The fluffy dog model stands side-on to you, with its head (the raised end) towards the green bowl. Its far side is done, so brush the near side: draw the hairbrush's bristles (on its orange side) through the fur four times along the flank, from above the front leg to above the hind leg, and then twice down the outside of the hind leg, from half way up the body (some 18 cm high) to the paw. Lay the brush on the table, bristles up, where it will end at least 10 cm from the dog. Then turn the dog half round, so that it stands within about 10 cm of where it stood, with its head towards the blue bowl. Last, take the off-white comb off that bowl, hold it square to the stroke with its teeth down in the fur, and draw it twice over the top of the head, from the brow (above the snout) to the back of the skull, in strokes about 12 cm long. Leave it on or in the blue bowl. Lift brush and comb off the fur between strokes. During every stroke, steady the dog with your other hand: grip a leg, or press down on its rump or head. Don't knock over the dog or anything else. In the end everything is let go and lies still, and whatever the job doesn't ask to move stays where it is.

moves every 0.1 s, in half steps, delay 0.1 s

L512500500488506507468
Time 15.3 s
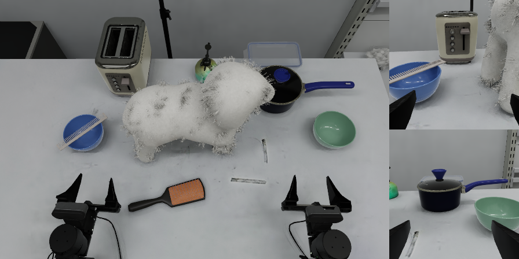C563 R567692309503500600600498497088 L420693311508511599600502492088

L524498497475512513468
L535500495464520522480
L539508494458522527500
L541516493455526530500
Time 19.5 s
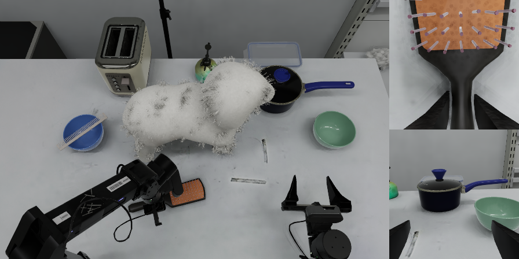C563 R567692309502499600600499498076 L458723299496600499524499403023

R458430500523472518480 L510398482501504487490
R450410499530464521500 L519380474502506477490
R445402492533460522500 L539386471502510461490
R444402486532458520500 L550400471503514448490
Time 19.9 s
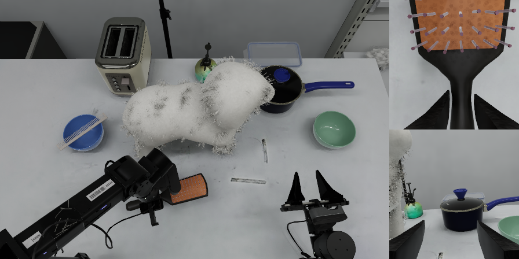C563 R559679309484484597598509518056 L462702296510599502521500402023

R443406477529456517500 L560412475506518442490
R444410474528456515500 L563414480508518438490
R444416467525454513500 L568414484510518437490
R443418462525452510500 L568414484510518437490
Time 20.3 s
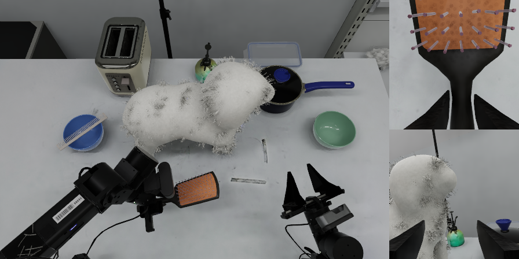C563 R549664305461465585588512546056 L472687292544590503512498401023

R444426455522450505500 L568412484510518437490
R444434452522450501500 L566410485512518436490
R445444447518450496500 L566406485511518434490
R446454444516450492500 L566404485511518434490
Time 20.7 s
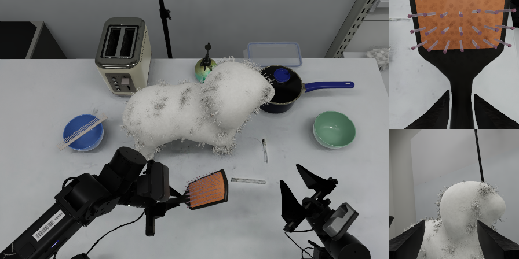C563 R539652297437455563570504572056 L483673288574567502501501400023

R450466442515450486500 L566402485511518434490
R451478444512452481500 L564400481512518433490
R450492451510452478500 L561400481512518433490
R448502459508454476500 L558400483512516436490
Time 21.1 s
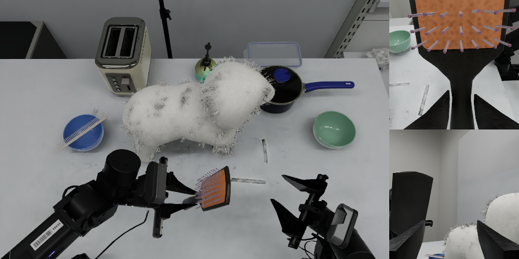C563 R530647288417458537545490589056 L494658285594534496493508401023

R433510476512454481500 L552402484512514440490
R422512488513454487500 L547406485512514443490
R427516501510466494500 L536420487510512451490
R439514500511478498500 L529434489508508460490
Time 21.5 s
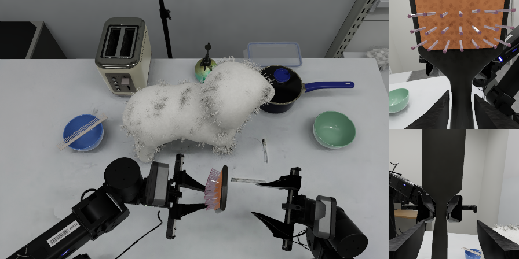C563 R517649285407465508516481597056 L503645283599502489488516402023

R465506501507490500500 L512456493506504475490
R489500505 L503474498504500488490
R499496506 L498484501
R500498507 L498490501
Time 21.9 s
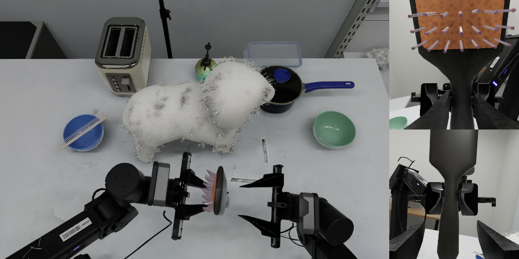C563 R513650284406465502511476596056 L505641282599493486488519403023

R500498507 L498490501
R500500507 L498490501
R499500506 L498490501
R499500506 L498492501
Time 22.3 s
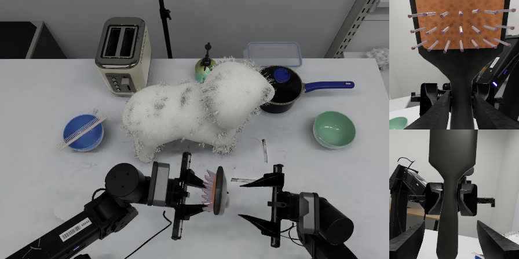C563 R513650284406465503512476596056 L505640282599493487488519403023

L499496503
L501498502
hold
hold
